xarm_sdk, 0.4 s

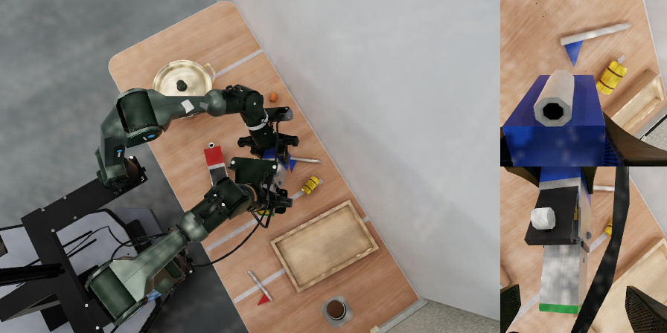R 300 -120 175, 34 -5 -94, 73 -61 30, 86. L 389 -35 86, 10 -59 -80, 70 -52 48, 48. Camera 213 -201 1102, 10 18 -98, 87 -49 0
right.set_servo_cartesian([300.2, -119.8, 174.9, 162.0, -9.7, 53.6])
right.set_gripper_position(729)
left.set_servo_cartesian([389.3, -35.4, 86.5, 148.9, 21.3, 40.9])
left.set_gripper_position(406)

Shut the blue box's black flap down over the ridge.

right.set_servo_cartesian([306.8, -70.9, 167.6, 188.3, -26.7, 43.1])
right.set_gripper_position(841)
left.set_servo_cartesian([410.8, 26.3, 77.1, 132.8, 10.8, 33.2])
left.set_gripper_position(30)
